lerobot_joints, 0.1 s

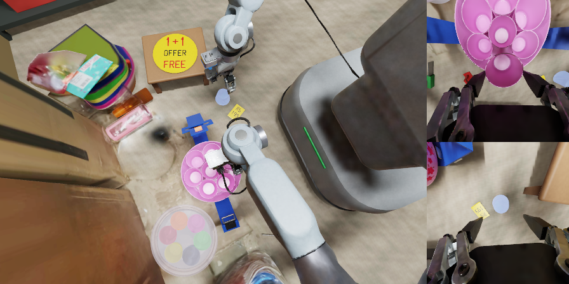R joints -54 10 -30 110 105 -34 35, 210 -385 141, 0 0 -100, 0 -100 0, 90. L joints 4 -80 71 -87 -146 5 -74, 321 -81 165, 0 0 -100, 0 -100 0, 78. Camera 418 -16 937, -8 -19 -98, -92 39 0
{"right_j1.pos": -54.2, "right_j2.pos": 9.7, "right_j3.pos": -29.8, "right_j4.pos": 110.0, "right_j5.pos": 105.3, "right_j6.pos": -34.2, "right_j7.pos": 34.7, "right_grip.pos": 89, "left_j1.pos": 4.0, "left_j2.pos": -79.6, "left_j3.pos": 70.6, "left_j4.pos": -87.1, "left_j5.pos": -146.5, "left_j6.pos": 4.7, "left_j7.pos": -74.1, "left_grip.pos": 77}

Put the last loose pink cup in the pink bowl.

{"right_j1.pos": -54.2, "right_j2.pos": 9.5, "right_j3.pos": -29.8, "right_j4.pos": 110.1, "right_j5.pos": 105.2, "right_j6.pos": -33.8, "right_j7.pos": 34.5, "right_grip.pos": 90, "left_j1.pos": 3.9, "left_j2.pos": -79.6, "left_j3.pos": 70.7, "left_j4.pos": -87.1, "left_j5.pos": -146.6, "left_j6.pos": 4.6, "left_j7.pos": -74.1, "left_grip.pos": 60}
